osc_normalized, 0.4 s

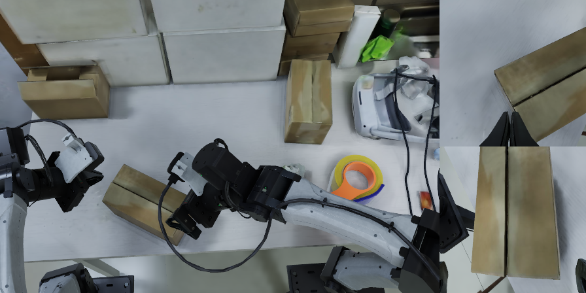R 153 45 163, 10 67 -74, 82 -47 -32, 98. L 217 221 176, 34 -57 -74, -84 -55 4, 4. Camera -85 -13 990, 40 -3 -92, -6 -100 0

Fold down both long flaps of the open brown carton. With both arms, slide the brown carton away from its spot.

[0.010, 0.027, -0.076, -0.001, -0.004, -0.002, -0.99, -0.071, -0.237, -0.176, 0.001, -0.006, 0.014, 0.94]
